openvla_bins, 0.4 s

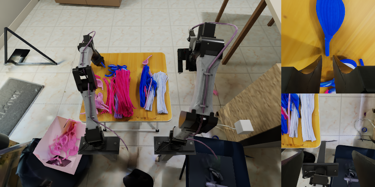R 230 -108 735, 2 1 100, 100 -2 -2, 87. L -284 -217 1149, 9 11 99, 77 -63 -1, 18. Camera 914, -2 -50 -87

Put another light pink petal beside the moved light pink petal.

128 128 128 128 128 128 255 127 125 110 128 128 129 57
